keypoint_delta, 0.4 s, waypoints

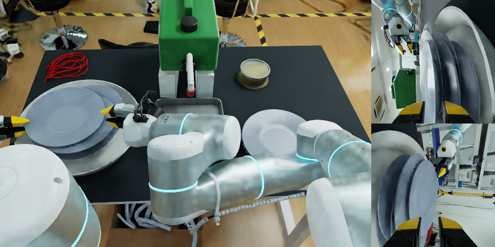R -219 690 585, -88 34 34, -32 -94 12, 24. L -478 748 596, 89 22 40, -21 97 -9, 24. Camera 845, 1 78 63, 100 -1 0

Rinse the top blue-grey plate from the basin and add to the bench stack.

R500500500499496500501504499 L507500504499504500501496501
